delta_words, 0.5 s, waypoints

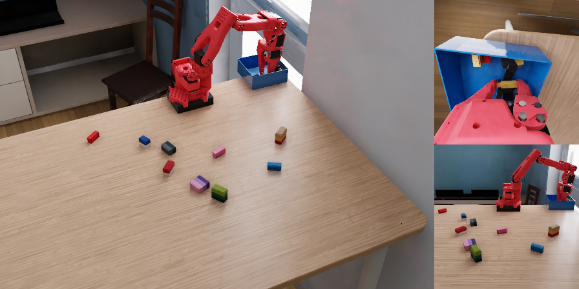R 132 837 1298, -14 99 -9, 49 -1 -87, 26. Camera 857, 0 64 77, 100 0 0

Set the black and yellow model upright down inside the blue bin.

R right 1 down 3 near 2 open 15
